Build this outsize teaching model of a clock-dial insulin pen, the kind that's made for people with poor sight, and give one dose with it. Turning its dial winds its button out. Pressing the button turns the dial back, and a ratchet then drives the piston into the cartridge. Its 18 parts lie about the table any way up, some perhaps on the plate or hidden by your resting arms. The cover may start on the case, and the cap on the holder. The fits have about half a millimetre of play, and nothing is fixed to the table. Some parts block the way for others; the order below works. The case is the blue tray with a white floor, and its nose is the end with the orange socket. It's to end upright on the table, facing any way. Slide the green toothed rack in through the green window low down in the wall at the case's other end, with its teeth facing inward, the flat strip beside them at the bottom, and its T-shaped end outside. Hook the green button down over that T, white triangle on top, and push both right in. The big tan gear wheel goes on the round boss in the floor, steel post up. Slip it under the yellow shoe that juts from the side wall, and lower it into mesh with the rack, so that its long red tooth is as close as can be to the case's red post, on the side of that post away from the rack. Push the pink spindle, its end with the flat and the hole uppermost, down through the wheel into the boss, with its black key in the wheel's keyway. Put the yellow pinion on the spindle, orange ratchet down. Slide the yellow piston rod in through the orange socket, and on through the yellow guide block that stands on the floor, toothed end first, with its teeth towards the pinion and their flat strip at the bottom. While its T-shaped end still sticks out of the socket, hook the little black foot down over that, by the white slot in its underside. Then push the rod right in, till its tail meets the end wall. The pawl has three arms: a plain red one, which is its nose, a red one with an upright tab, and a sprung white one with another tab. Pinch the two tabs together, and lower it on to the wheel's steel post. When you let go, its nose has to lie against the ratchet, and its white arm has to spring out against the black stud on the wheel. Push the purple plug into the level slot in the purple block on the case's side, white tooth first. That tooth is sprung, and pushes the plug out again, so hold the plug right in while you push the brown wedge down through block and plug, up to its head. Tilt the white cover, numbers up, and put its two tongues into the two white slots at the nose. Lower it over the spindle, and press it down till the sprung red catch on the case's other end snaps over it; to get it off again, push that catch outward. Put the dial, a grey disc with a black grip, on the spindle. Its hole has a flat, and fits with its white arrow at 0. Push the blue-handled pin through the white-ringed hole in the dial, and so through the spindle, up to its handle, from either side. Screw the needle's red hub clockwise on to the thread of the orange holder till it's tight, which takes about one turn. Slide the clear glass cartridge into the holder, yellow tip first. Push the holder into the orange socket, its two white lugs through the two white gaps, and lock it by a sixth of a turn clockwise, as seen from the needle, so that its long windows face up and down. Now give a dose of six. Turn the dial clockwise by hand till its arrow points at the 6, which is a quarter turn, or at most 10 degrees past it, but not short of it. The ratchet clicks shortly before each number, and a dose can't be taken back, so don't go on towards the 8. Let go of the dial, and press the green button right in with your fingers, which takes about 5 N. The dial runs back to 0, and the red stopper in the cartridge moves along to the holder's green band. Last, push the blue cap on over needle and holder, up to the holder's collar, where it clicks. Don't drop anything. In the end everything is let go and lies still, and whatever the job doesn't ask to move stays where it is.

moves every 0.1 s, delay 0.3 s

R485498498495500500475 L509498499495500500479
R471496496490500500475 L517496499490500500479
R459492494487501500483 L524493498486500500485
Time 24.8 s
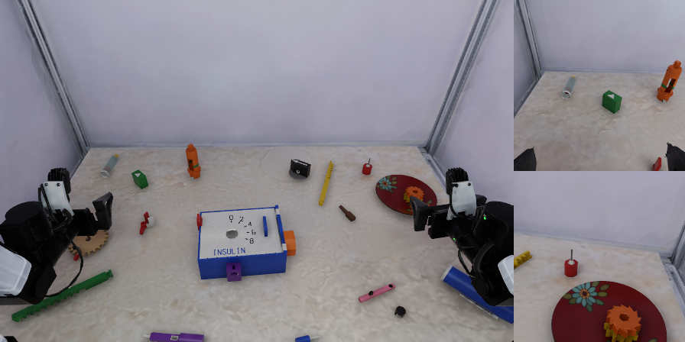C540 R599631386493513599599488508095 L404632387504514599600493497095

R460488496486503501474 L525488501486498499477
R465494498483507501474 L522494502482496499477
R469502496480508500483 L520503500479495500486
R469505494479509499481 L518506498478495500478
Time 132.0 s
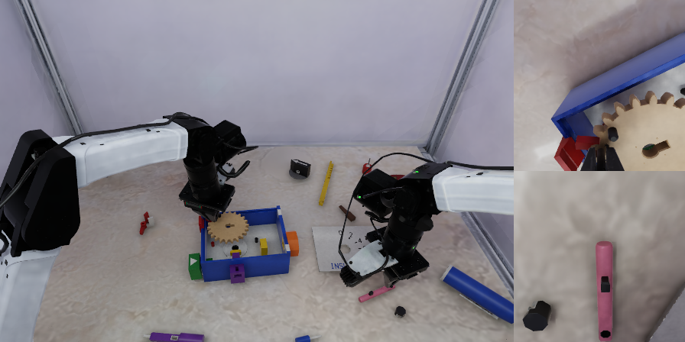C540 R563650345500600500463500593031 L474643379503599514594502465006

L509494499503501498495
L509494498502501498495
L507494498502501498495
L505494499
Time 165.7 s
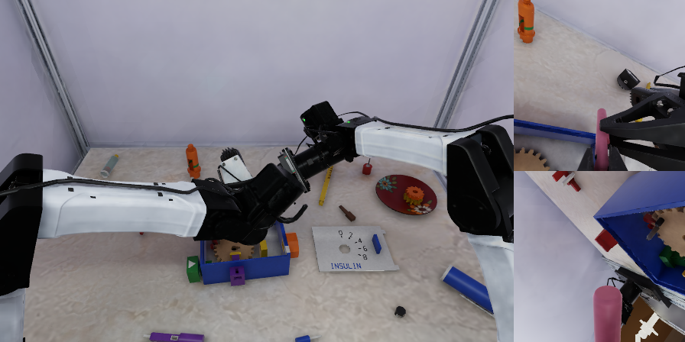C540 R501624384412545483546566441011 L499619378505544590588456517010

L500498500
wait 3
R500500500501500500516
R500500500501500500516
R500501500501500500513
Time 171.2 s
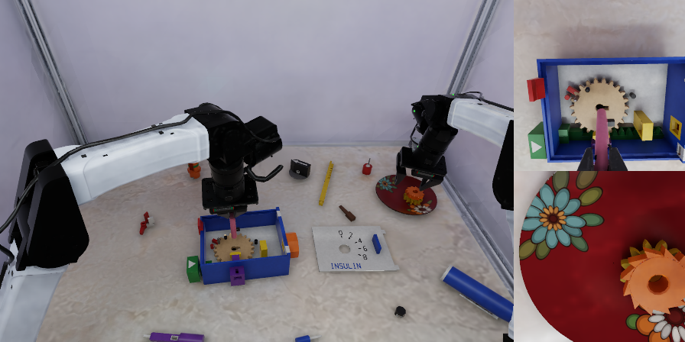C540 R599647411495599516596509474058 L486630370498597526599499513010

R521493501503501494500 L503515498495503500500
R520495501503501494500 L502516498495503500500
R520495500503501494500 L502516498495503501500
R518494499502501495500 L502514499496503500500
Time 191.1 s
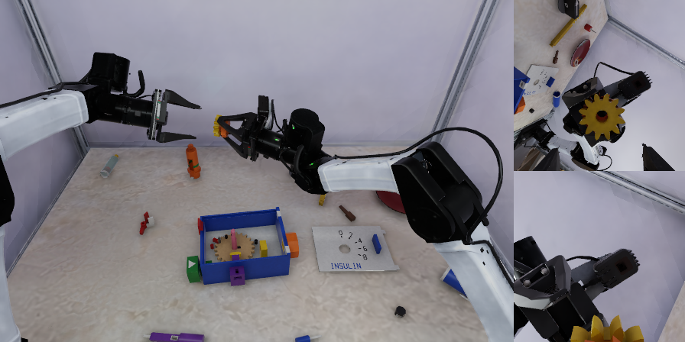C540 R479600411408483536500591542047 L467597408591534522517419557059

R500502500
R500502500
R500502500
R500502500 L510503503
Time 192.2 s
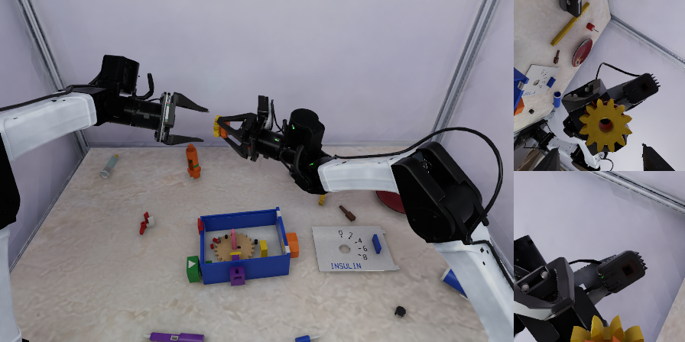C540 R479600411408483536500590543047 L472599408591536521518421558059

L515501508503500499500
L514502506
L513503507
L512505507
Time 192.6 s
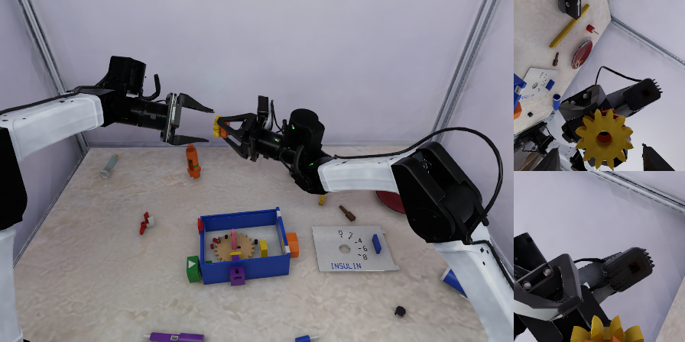C540 R479600411408484536500591542047 L474600409591536521518420558059

L510506507
L508504506
L506502505
L506501505
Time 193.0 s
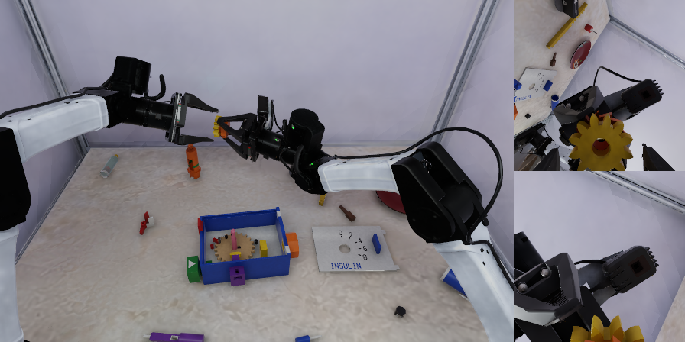C540 R479600411408484536500591542047 L476600410591536522518420558059

L506501505
L506501505
L505501504502501500494
L504499503502501500494
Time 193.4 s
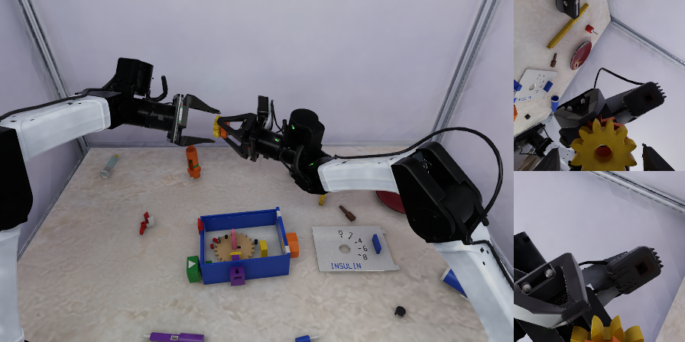C540 R479600411408484536500591542047 L477601410591536522517420558059

L502497501502501500488
L500497500501500500488
L499499500501500500488
L499499500501500500488
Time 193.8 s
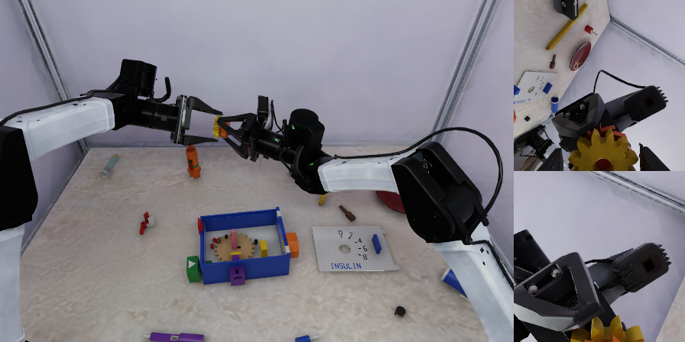C540 R479600411408484536500591542047 L478602411591535522518420557053

L499499499501500500494
L499499499501500500494
L499499500501500500494
L499499500501500500504
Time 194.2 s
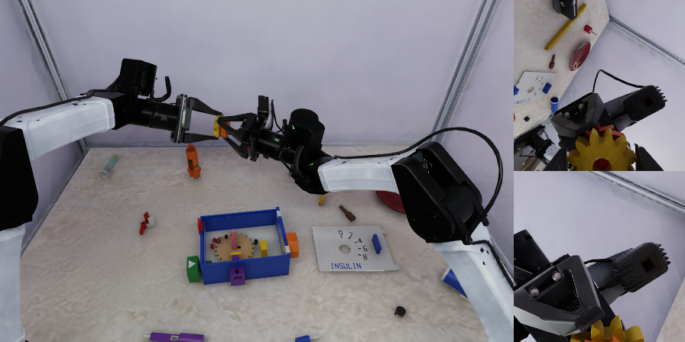C540 R479600411408483536500590543047 L478602411591535522518420557047

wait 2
R500501500499500500516
R500501500499500500516
R500501500499500500513
hold
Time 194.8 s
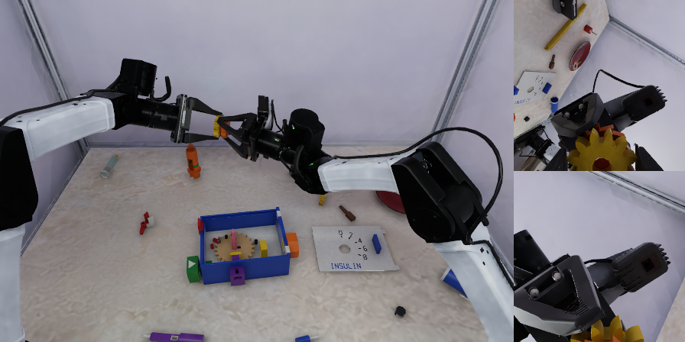C540 R479600411408483536500590543048 L478602411591535522518420557047

L500501498
L500501498
L500501498
L499501498
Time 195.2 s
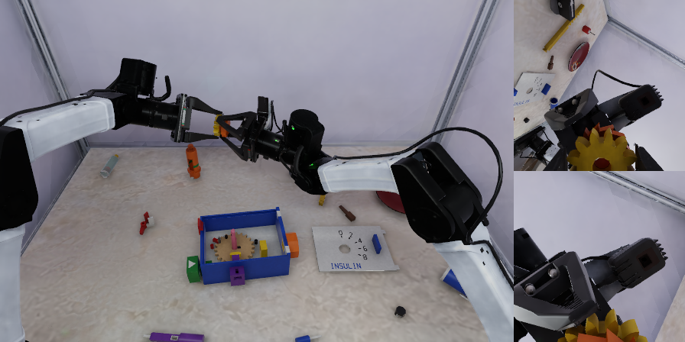C540 R479601411408484536501591542062 L479601412591535522517419556047

R510501498 L499501498
R520503495
R531503491
R538495489 L500495499
R541495498502505496500 L500493499
R540498507501508490500 L500493499
R536497510501510486496 L502498493502501505500
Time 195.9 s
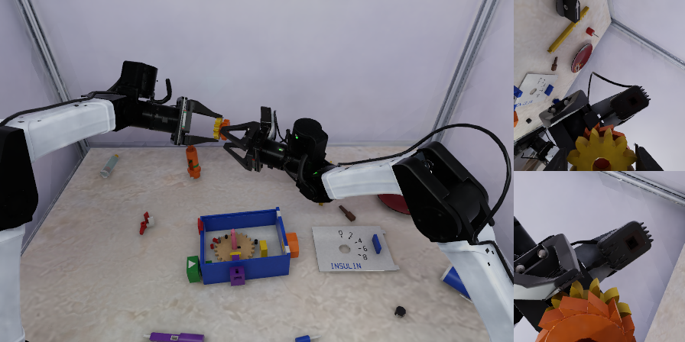C540 R482606407407487535502592539062 L478603411590536522518420557047

R533500511500511482500 L503503486504502512500
R533507511498511479494 L505508480505502519500
R535517514496513477500 L506510476507501524500
R537524515495513475500 L505512474508501527500
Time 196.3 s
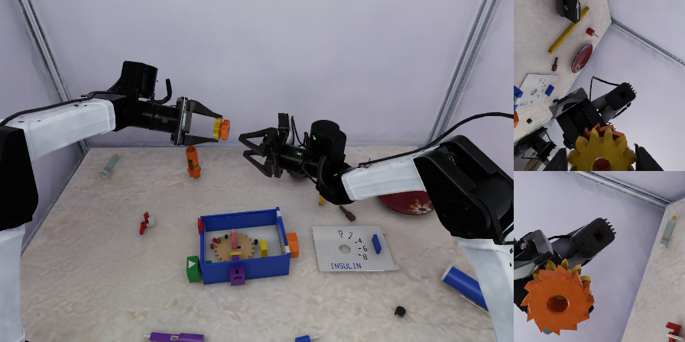C540 R492610407408498540513593534061 L478604411590537522519420556047

R539528515495514474500 L502515474508500529500
R539527515495514474495 L499517476508500530500
R539525514495513474495 L497519478507499530500
R539521514495513475495 L496520478507499531500
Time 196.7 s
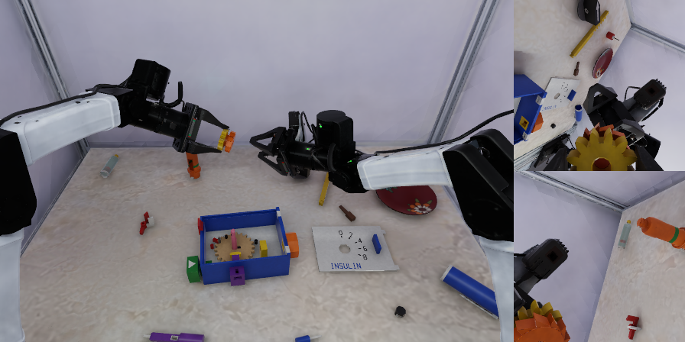C540 R500615409414518547534590527056 L481607404582552522536422551047

R540515515496513475500 L495519478508499531500
R539508518498513476500 L494518478508499531500
R539503519499513476500 L493516478509499531500
R539503519499512476495 L492515479509499531500
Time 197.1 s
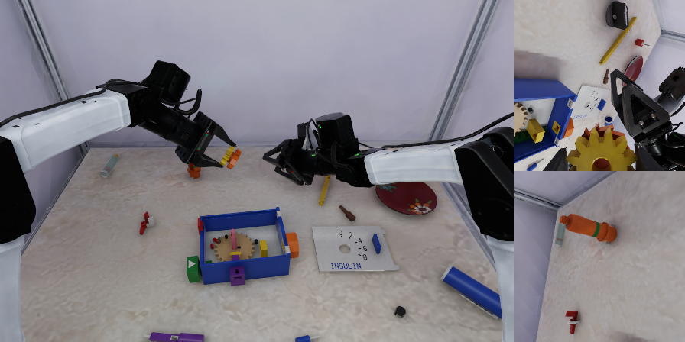C540 R509627410426543552557581514051 L484612396567570524556431545047

R540507518498512475495 L492514480509498531500
R541512517497513475494 L491513481509498531500
R542520516495513474500 L491514481509498531500
R542528516493513473495 L490517482509498532500
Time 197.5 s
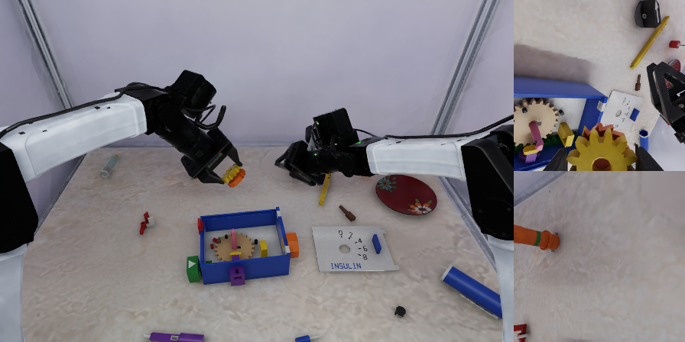C540 R518632413443560556574567503047 L486618388548583527574445538047

R543534515492513472500 L489521482508498533500
R545535514491513472500 L489525482508497534500
R546532513492513472500 L489529483507497535500
R537521511495510479500 L486527490505496529500
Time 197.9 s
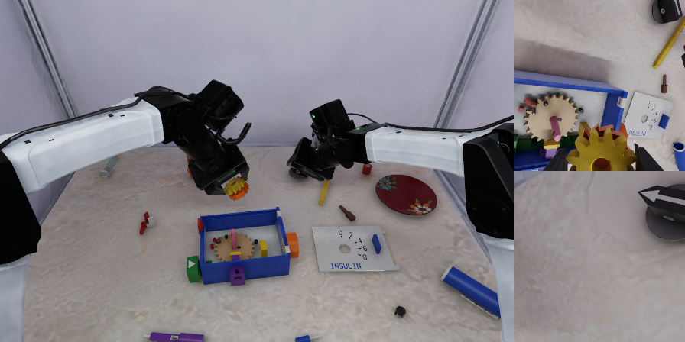C540 R526635416463572558586550493041 L488619380529589535586459532047

R536518510495509480495 L485527492505495527500
R534516509496509481495 L483525494505494524500
R532515511496509481500 L486524493505495523500
R527513509497507485500 L488520494504496519500
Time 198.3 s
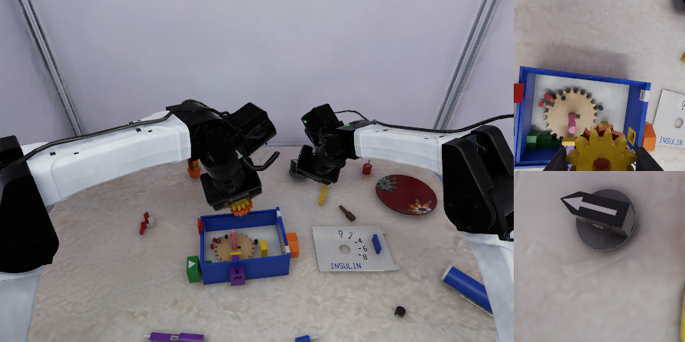C540 R534643418484582554593531481040 L489623373510591540594478526047

R526513507497507486500 L489519497503496516500
R525510506497506487500 L488517501503495513500
R523508509498506488500 L487517503503495511500
R523507509498506489500 L489519502502496511500
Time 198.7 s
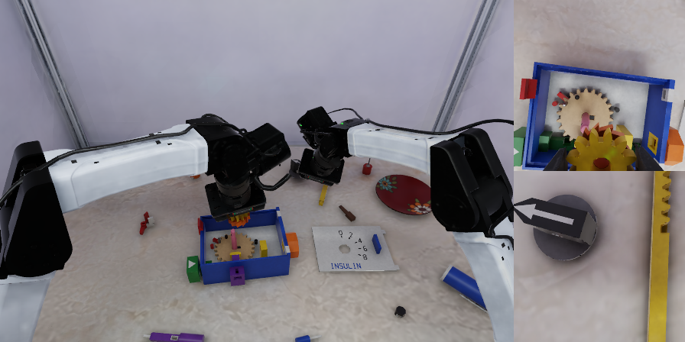C540 R539647419497586552595518476036 L489628371498590543596490526047

R523508508498506489500 L490521501502497511500
R523509507498506489500 L490523500502497511500
R522508507498506489500 L490525499502497511500
R519506506499505491500 L490525500501497511500
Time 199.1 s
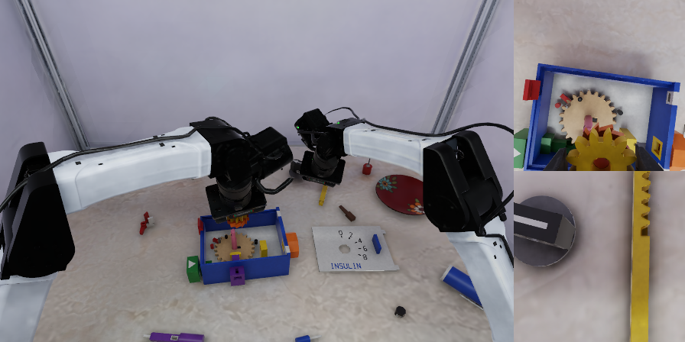C540 R541649420505587549596510473036 L488628371495590544596492527047

R517504506500505493500 L490522500501497510500
R516502505500504495500 L490519501501497510500
R514502506500504495500 L490518501501497510500
R514502506500504496500 L489518501501497510500
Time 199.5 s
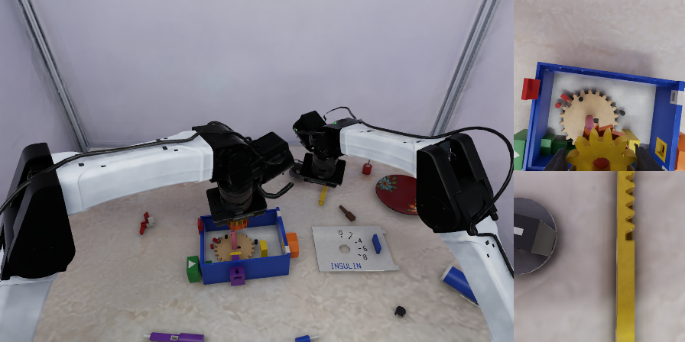C540 R543651420511587548596504471036 L488630370494589545596493527047

R513501506501504496500 L489518501501497510500
R512502505501503496500 L490516500501497509500
R509501503500502497500 L491510499501498507500
R503501502 L493504498501499505500
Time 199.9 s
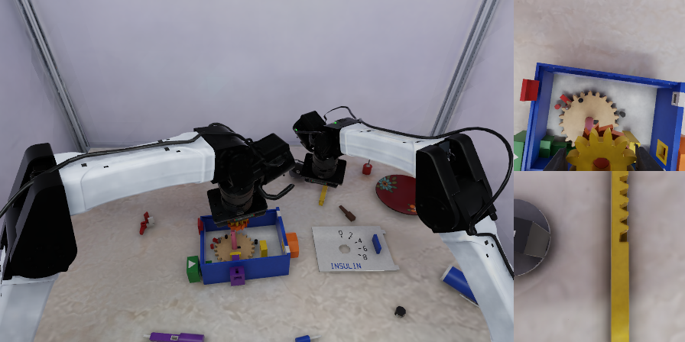C540 R545651420513587547595503470036 L488631371493589545596494527047

L495499499
L497498500
L498499500
hold
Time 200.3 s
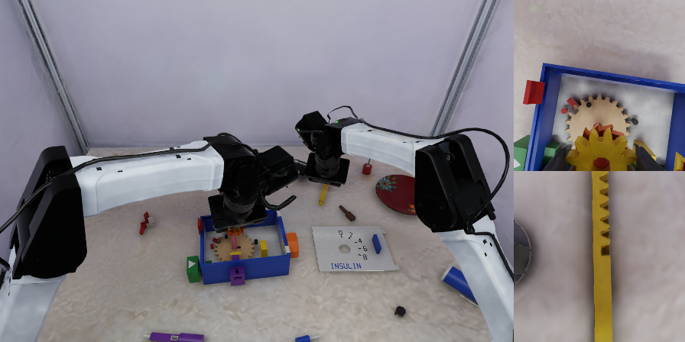C540 R547651422516587547595500467036 L486635371486588546596500529047

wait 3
L500502500
L500506500
L500506500
L503504501
L504504502
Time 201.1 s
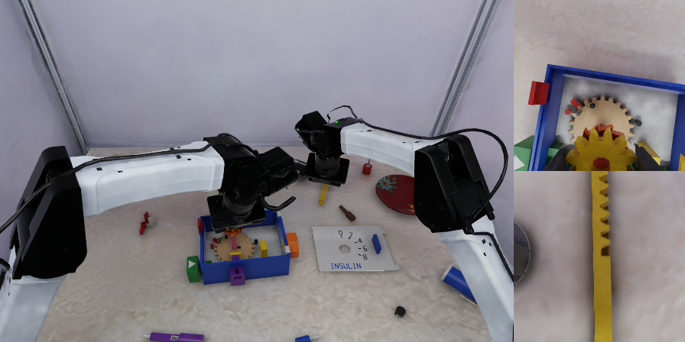C540 R548652422517587547594500467036 L485635371484588546596502529047

L504507501
L504510501
L504512500499500497500
L503507501
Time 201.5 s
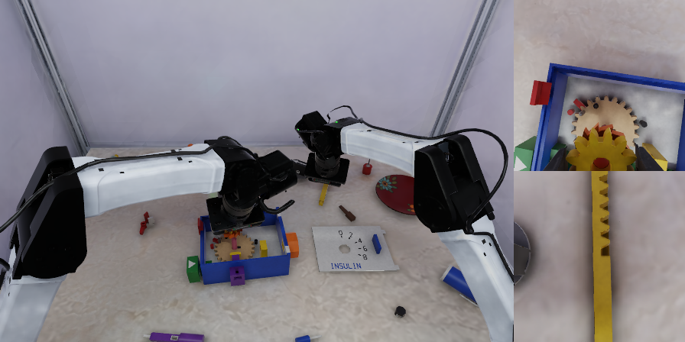C540 R548652422517587547594500467036 L485636371483587546596503529047

L502504501
L502502501
L502502501
L503501501
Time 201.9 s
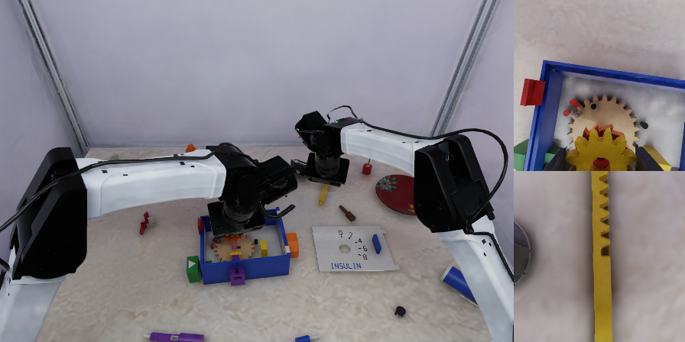C540 R548652422517587547594500467036 L485639370484587546596502529047

L503501501
L503501500
L503500500
L503500500
L502500501
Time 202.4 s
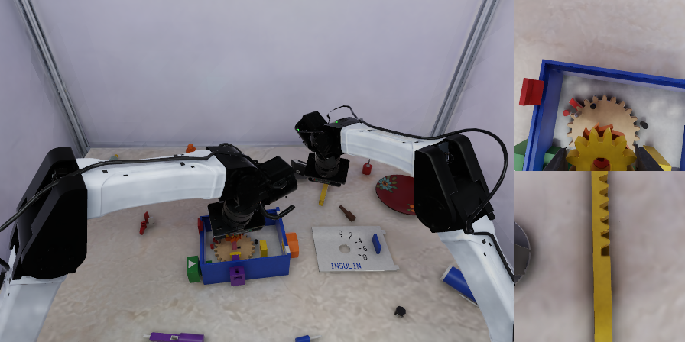C540 R548652422517587547594500467036 L485639370484587546596502529047

hold
hold
hold
hold
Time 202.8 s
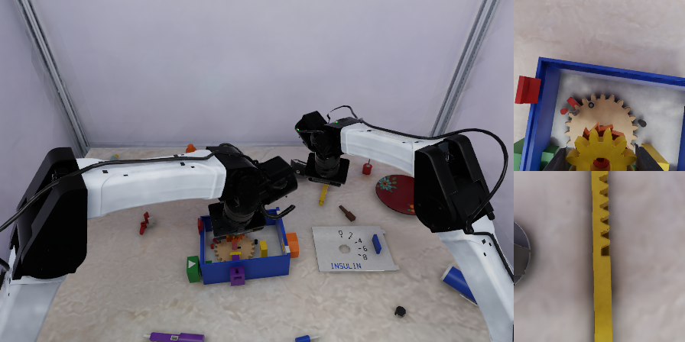C540 R547652422517587547595500467036 L486640370485588545596501529047

L501507500
L501515500501500500500
L501521500
L501521501502500501500
L502519501
L502514501
L501514501
L501514501
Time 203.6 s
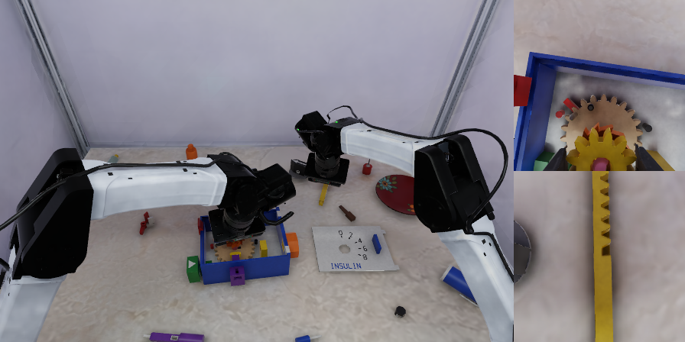C540 R547652422516587547595500467036 L486644370486588546596500529047

L501516501
L500517501
L500517501502499502500
L500514501
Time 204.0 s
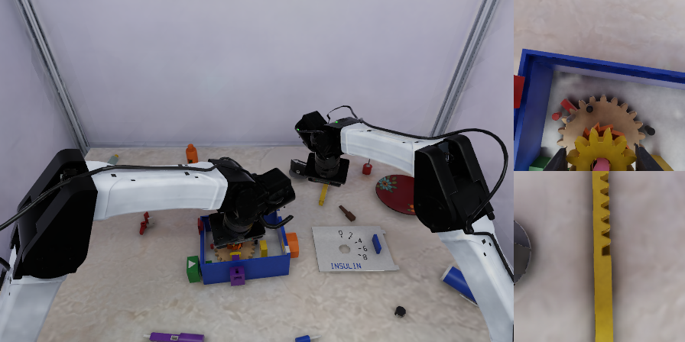C540 R547652422516587547595500467036 L486647370486588546596500529047

L500510501
L500507501
L500505501
L500505501
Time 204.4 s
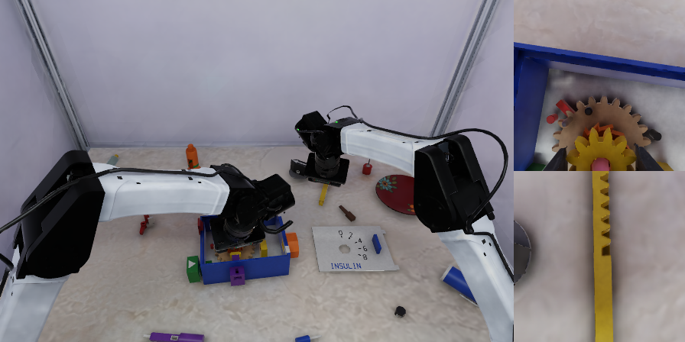C540 R547652422516587547595500467036 L486650370486588546596500529047

L500505501
L500503501
L500502501
L500502501
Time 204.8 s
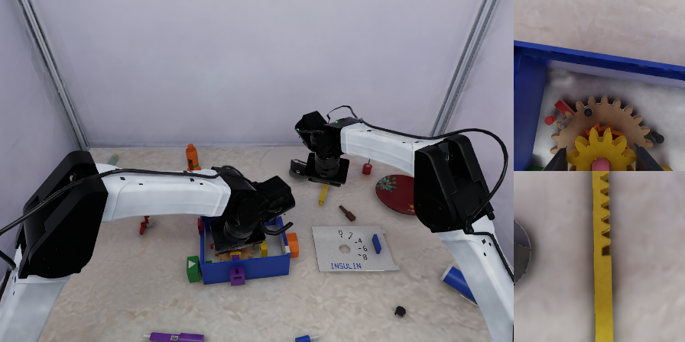C540 R547652422516587547595500467036 L486651370485587546595500530047

L500502501
L499502501
L499502501
L499502501
